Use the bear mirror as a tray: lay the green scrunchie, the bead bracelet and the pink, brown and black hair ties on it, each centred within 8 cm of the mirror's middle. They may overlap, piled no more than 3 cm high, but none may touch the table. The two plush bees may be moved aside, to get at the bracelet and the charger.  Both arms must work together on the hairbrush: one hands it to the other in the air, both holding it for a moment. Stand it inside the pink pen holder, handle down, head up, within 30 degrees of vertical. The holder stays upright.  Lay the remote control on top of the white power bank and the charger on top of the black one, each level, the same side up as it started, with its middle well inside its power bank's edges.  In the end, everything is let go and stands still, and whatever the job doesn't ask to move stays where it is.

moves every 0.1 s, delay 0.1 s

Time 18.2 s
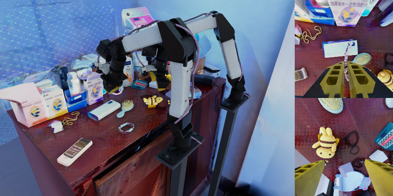C529 R514622491484599503472492596093 L462616462471592526568501573006

R501496534506487496500 L539501506498508498495
R503496534505486496500 L541502506498508497495
R503495540505485495500 L547504507497510497495
R503495534505488496500 L539503505498508498495
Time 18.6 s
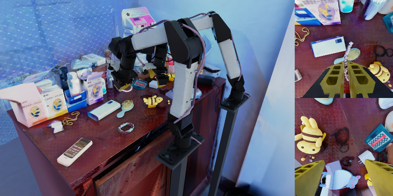C529 R513622502486599507461488591093 L474615468474592529576501564006

R506496534505487495500 L537503504498508498495
R508496533504486494500 L539504503497509498495
R508496538504484494500 L544505506497511498495
R507496532504488495500 L538505503497509498495
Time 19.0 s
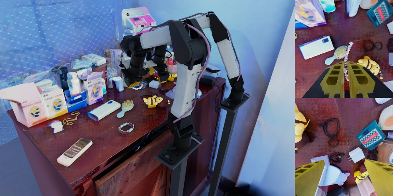C529 R514622513489599510450486585093 L485614473479592533584500554006

R510497533504487494500 L537506502497509498495
R512497533503486493500 L538507503497509498495
R513497537503484493500 L543507505497511499495
R512497531502488494500 L535506502497509499495
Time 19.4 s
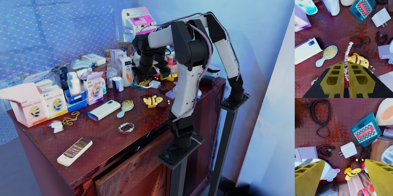C529 R516623523492599512439485578093 L497615478484592535591500542006

R515496531502488493500 L532506503498508499495
R515496530502486493500 L533507506498508500495
R517497534502485492500 L538509510498510500495
R516497528501488493500 L531509508498508500495
